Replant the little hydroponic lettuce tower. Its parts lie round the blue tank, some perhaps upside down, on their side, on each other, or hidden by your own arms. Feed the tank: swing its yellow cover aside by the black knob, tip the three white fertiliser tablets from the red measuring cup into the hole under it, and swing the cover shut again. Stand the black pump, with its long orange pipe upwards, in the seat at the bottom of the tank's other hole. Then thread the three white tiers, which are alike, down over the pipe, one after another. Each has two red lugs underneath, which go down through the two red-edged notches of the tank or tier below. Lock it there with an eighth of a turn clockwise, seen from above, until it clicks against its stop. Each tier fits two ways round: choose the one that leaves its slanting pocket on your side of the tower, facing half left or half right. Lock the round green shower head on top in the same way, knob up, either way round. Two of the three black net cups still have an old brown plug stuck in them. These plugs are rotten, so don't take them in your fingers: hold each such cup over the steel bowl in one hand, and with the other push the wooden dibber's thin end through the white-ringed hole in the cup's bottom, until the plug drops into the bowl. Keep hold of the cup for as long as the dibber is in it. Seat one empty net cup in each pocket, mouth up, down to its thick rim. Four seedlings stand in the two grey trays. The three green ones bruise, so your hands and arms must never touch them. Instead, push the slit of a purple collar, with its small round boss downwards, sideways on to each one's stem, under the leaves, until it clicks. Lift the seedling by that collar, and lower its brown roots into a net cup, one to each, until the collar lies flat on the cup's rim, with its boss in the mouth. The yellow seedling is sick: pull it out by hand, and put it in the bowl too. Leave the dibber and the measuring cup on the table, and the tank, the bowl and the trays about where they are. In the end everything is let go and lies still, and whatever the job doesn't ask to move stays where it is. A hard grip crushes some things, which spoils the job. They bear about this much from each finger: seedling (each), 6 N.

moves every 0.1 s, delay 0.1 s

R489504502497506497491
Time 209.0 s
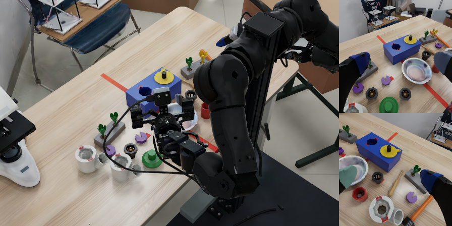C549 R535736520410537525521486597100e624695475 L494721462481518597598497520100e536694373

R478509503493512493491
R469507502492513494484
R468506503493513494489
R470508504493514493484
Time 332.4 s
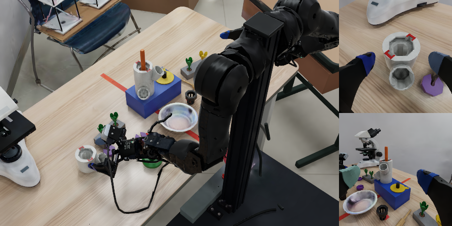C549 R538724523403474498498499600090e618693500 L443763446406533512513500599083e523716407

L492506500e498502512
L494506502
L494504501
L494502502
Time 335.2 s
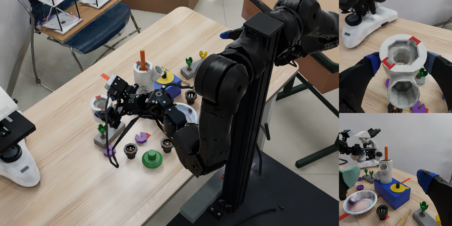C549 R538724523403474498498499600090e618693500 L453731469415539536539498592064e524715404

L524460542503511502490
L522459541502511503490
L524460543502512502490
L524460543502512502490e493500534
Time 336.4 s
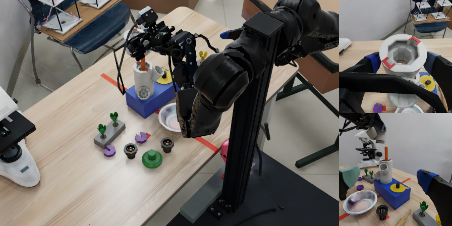C549 R538724523403474498498499600090e618693500 L477702507433537564569499572064e519715431

L503494509
L503500507500502501490
L503502507
L503502507
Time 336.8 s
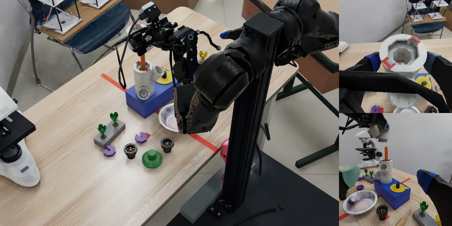C549 R538724523403474498498499600090e618693500 L479701510435537566571499571064e517714433

L504503507501502501490
L504503506e496500499
L504504506e496499499
L502503505
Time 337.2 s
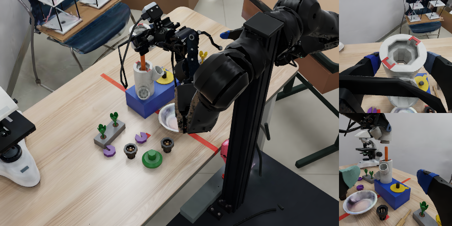C549 R538724523403474498498499600090e618693500 L481703513436537568572498569064e517714433

L500499503
L499498502
L499497501
L499497501
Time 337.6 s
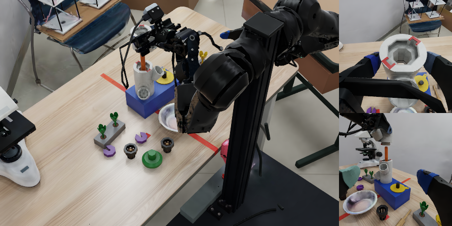C549 R538724523403474498498499600090e618693500 L481704513436537567572499569064e517714433

L499498501
L499497501
L500498501
hold
hold
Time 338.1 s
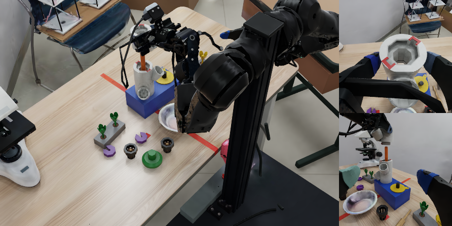C549 R538724523403474498498499600090e618693500 L481704514436536568572499569064e517714433

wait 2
L499506499500501501490
L500513498501501502490
L501524497
L502528498
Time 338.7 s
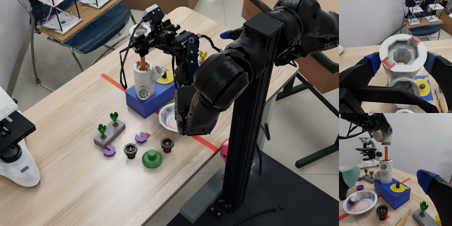C549 R538724523403474498498499600090e618693500 L481705513435532569573500568064e517715431

L501524498
L501517498
L501514498
L500513499e509502498
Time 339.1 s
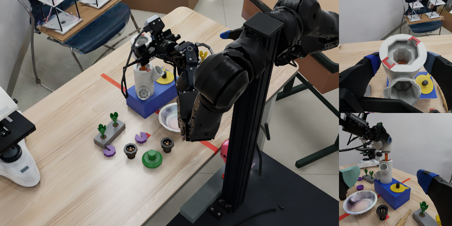C549 R538724523403474498498499600090e618693500 L481713513436533569573500568064e520716428

L500512499e509502498
L500511498
L500509499
L500510499
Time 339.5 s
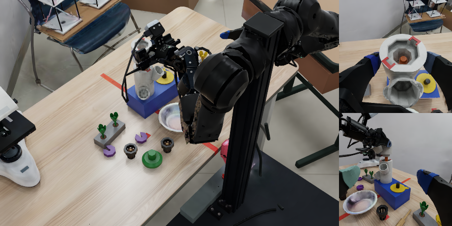C549 R538724523403474498498499600090e618693500 L481717513436533569573500568064e521716427

L500511499
L501508499
L501504499
L500502499
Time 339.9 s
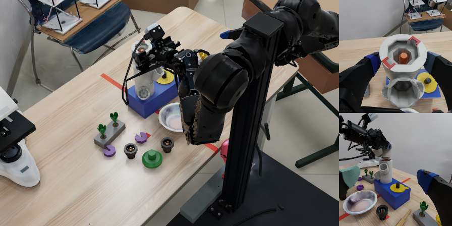C549 R538724523403474498498499600090e618693500 L481719513436534569573500568064e522717426

L500502499
hold
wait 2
L500503500
L500505500500500499490
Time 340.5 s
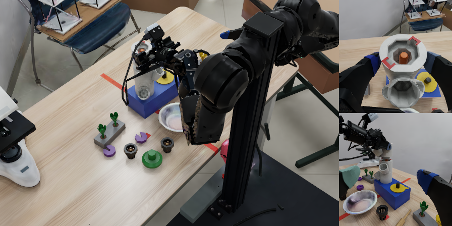C549 R538724523403474498498499600090e618693500 L481719513436534569573500568064e522717426

L500507500
L500507500
L500507500
L500506499
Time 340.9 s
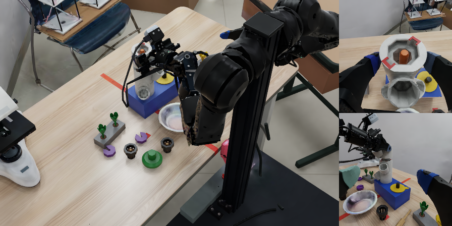C549 R538724523403474498498499600090e618693500 L481721513436534569573499568064e523717426

L500506499
L500506500
L500506500
L500506500
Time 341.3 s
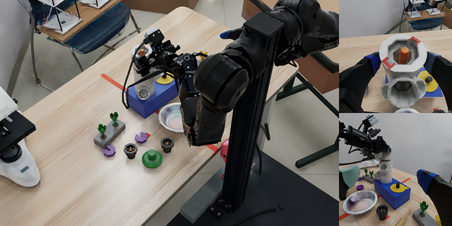C549 R538724523403474498498499600090e618693500 L481723513436534569573499568064e523717425

L500506500
L500506500
L500504500
L500503499
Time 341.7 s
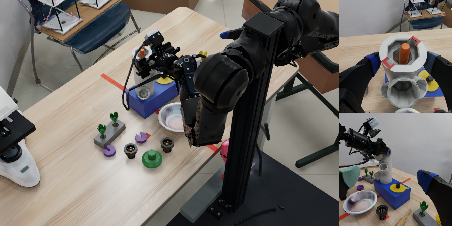C549 R538724523403474498498499600090e618693500 L481725513436534569573500568064e523717425

L500502499
hold
L500502500
L500502500
hold
L500502499
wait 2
L500500500500508499490
L500499500500516500490
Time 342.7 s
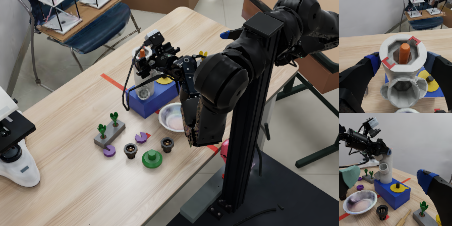C549 R538724523403474498498499600090e618693500 L481725513438534570575499567064e523717424

L500497500500520500490
L500497501500519501490
L499498500500519501490
L500499500500519500490e476493488
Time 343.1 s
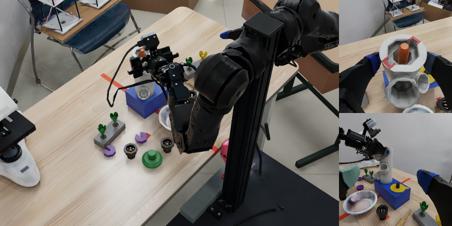C549 R538724523403474498498499600090e618693500 L482725513458534584589499545064e516716419

L499499500500519500490
L499499501500518501490
L499499500500518501490
L499499500500519501490
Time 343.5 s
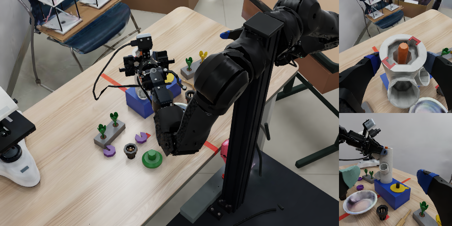C549 R538724523403474498498499600090e618693500 L482725513483534592598499519064e507713415

L499499500500519501490
L499499500500518500490
L499499500500510500490
L497499500500503501490
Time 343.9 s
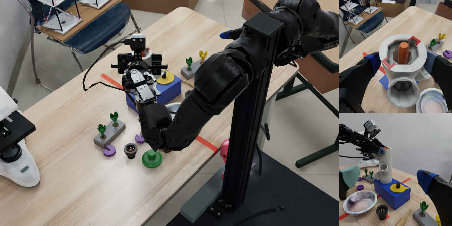C549 R538724523403474498498499600090e618693500 L482725512506534594600498495064e500709415

hold
L499499501
L499498501
L499498500
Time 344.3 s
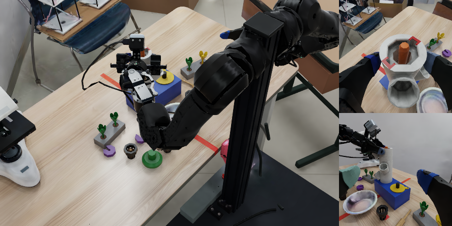C549 R538724523403474498498499600090e618693500 L482725512507534594600498493064e499709416

L499499500
hold
hold
L499499500500500500514
